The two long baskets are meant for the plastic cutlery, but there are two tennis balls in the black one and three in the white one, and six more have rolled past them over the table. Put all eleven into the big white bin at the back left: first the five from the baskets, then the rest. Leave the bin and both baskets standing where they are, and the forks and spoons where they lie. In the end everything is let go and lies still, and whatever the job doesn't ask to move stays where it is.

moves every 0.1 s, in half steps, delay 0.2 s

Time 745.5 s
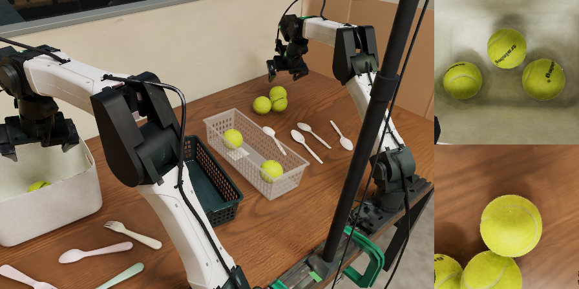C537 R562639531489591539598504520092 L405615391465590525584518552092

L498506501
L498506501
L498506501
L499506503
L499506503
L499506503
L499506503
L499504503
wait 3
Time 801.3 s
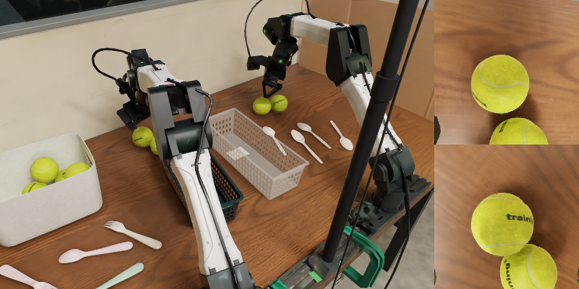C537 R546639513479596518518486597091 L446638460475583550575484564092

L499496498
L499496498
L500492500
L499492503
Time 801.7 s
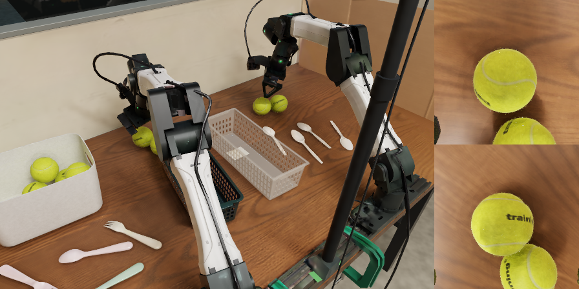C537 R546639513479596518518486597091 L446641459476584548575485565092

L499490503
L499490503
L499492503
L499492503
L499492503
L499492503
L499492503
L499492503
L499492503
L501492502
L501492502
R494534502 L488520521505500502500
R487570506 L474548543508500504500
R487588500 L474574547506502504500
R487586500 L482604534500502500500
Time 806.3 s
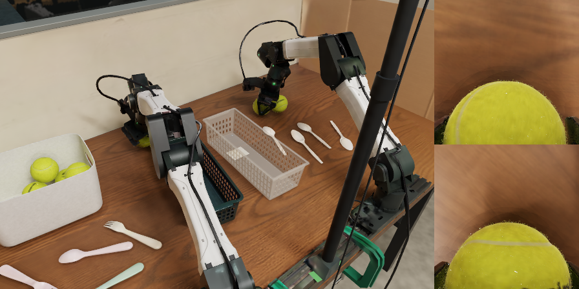C537 R543659515479596518518486597068 L442658468475584549575485564068

R500498500498500501460 L503510497497500499460
R500498500500500500460 L504510494497500499460
R489476499508498506490 L494486502510498503490
R480454498513496508490 L487464506520498508490
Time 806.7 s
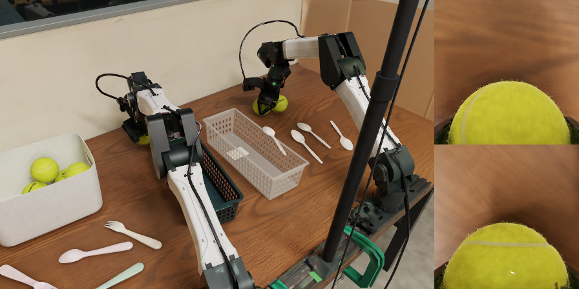C537 R544659515479596518518486597065 L441657468475583550575485564065

R483420493515500514490 L493422492516500509490
R486388490515504520490 L497392484509502508490
R489346485517512530490 L504348473506508511490
R491322480515518539490 L509308470510512516490
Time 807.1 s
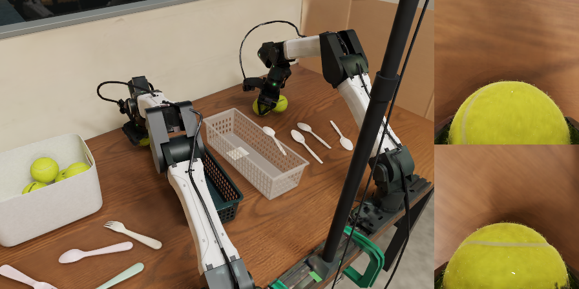C537 R543657514478595520518484597065 L441658468473580553576483563065

R471332445513516551490 L511276465512518521490
R447354412512512559490 L513268458512520523490
R427396377504502566490 L497288436506520523490
R404426355497494571490 L481310418503516522490
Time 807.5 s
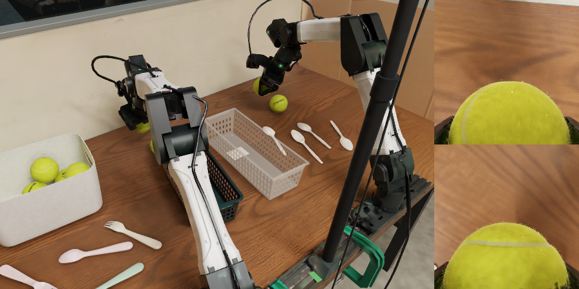C537 R541634509463587532529478593065 L443638462473580553580488559065

R395450341488484572490 L444346399497510522490
R398460338480478572490 L420368383494506521490
R402460341476472572490 L404402379491504518490
R406460342471466571490 L397424379491502518490
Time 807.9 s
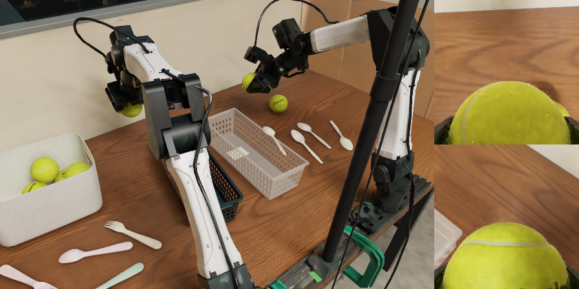C537 R527624489434566535532483593065 L439618448472583549584497554065

R409460339466458567490 L400440380491502516490
R413464337461452560490 L406450378487502513490
R415466337459446552490 L411466376484502510490
R415472337457442546490 L409472381486500509490
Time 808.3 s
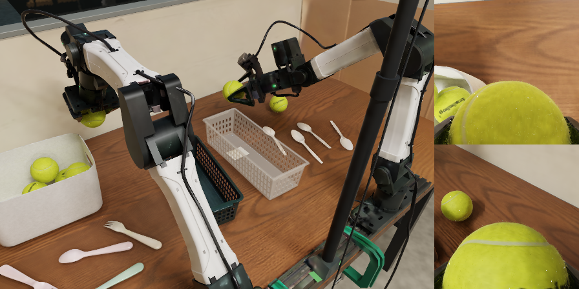C537 R510619467409537518519498598065 L419615427467586539582506557065

R421494343454440533490 L409492394488502508490
R428510351454440520490 L410518402487502505490
R440508373460448512490 L432562430484506497490
R446500392467456507490 L450598454482510491490
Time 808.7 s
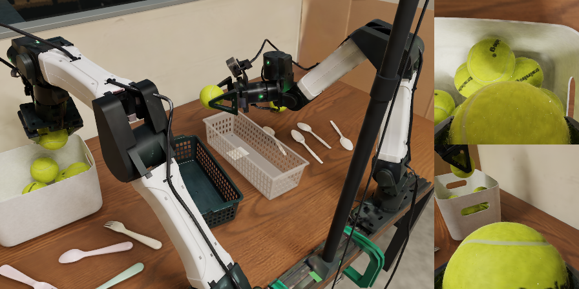C537 R493611442401508486487511599065 L403616405465589528579512560065

R465490436479472505490 L475606481485510488490
R481486470488484502490 L490600497489508487490
R492488494494494502490 L499586504492506488490
R494488500 L502576506494504489490
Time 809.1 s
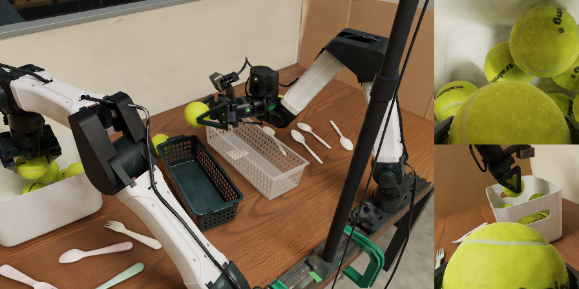C537 R486613426406500465466524591065 L394630396469593520581514557065

R494490500 L504548505496504493490
R494490500 L505526502
R496492501 L503508503
R498494501 L503504503
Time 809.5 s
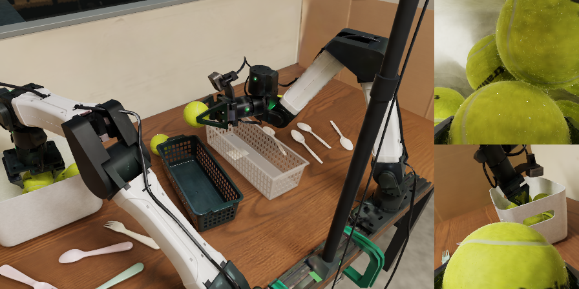C537 R486612426407499464465526590065 L394641396474595517582512556065

R498498501 L504502505
L503504503
L503502503
L503502503
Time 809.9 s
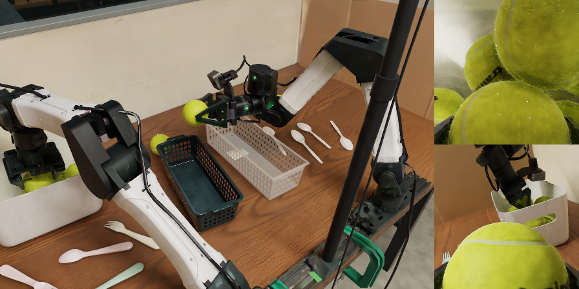C537 R485611426407499463464526590065 L394642396475595517582512555065

L503504503502500499514
L503502503502500499514
L503502501502500499512
L502496499
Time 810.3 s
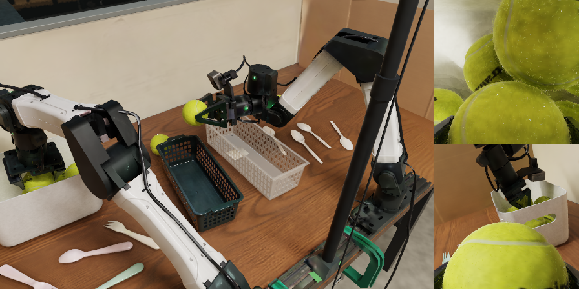C537 R485611426407499463464526590065 L394642396475595517583512555071

L500494500
L500492500
L503458497502500506500
L508428493504500507500
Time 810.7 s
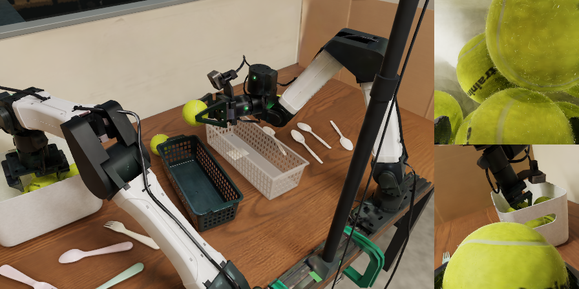C537 R485611426407499463464526590065 L394643397476595518583511555077

L523390486506502513500
L534356482511504520500
L547340476512506523515
L553346476513506525515
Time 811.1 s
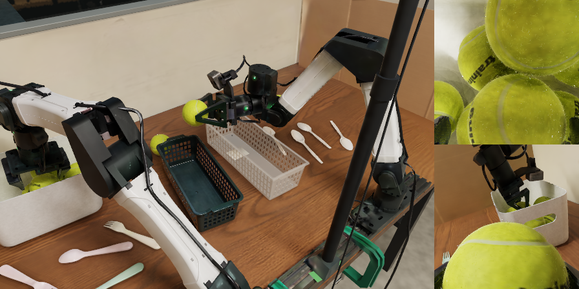C537 R485611426407499463464526590065 L397638395476595518583511555077

L537398485508506518507
L521448495501504510500
L508486499
L506498500
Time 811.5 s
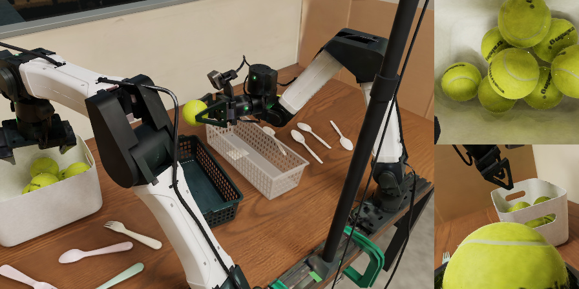C537 R485611426407499463464526590065 L403617391466591525583516554092

L506498500
L506498500
L504496499
L501496496
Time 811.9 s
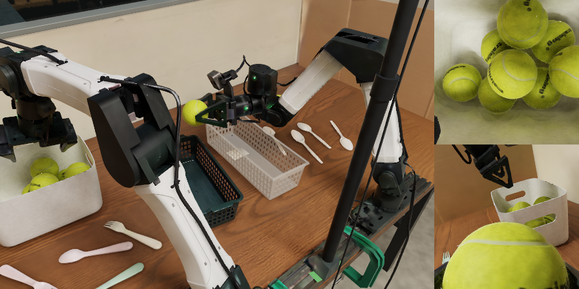C537 R485611426407499463464526590065 L403616392466591525583516553092

L501494496
L499494498
L499494498
L500494500
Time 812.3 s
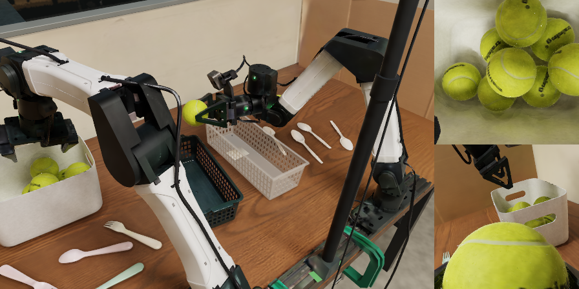C537 R485611426407499463464526590065 L404616392466591524583517553092

L500494500
L500494500
L500494500
L500494500
L500494500
L500494500
L500494500
L500494500
L500494500
L500496500
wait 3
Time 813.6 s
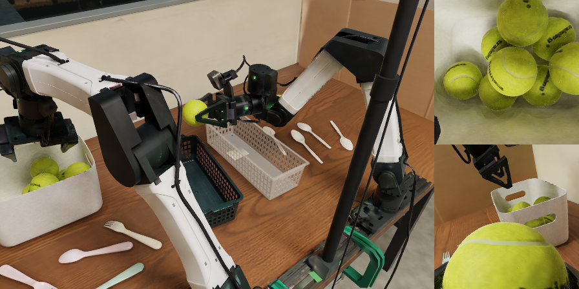C537 R485611426407499463464526590065 L404616391466591524583518553092

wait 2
L537494515515500493500
L573488528528498484500
L610480543543496471500
L626476554554494459500
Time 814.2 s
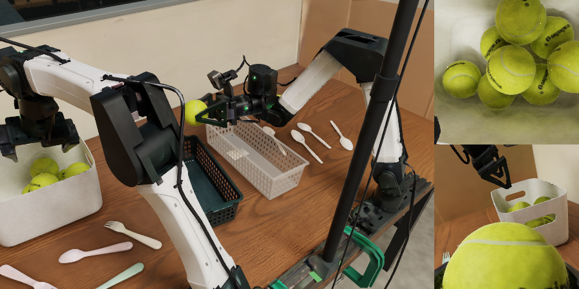C537 R485611426407499463464526590065 L406616391466591526583516553092

L627484556553494446500
L624490555553494438500
L621494556548494431500
L622492556544496426500
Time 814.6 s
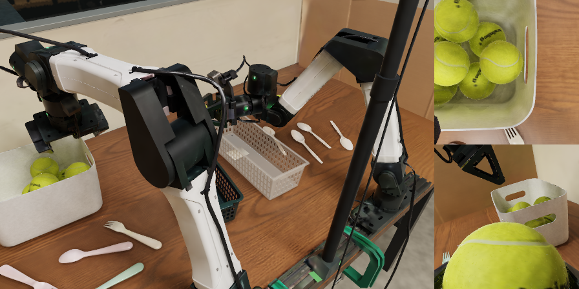C537 R485611426407499463464526590065 L424610397479586546583491555092

L622486554537500424500
L623482551532504421500
L624480549525508418500
L629480545518512416500
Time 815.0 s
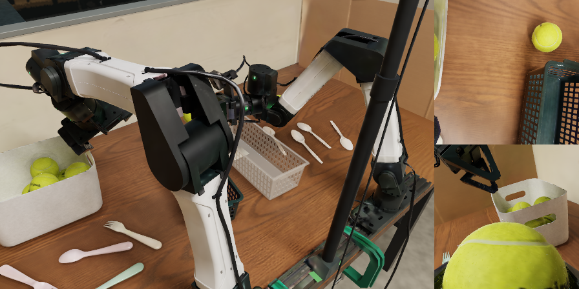C537 R485611426407499463464526590065 L441609404504578563574455551092

L630480547512516418500
L628482547506520420500
L615488545500522426500
L598492547497522436500
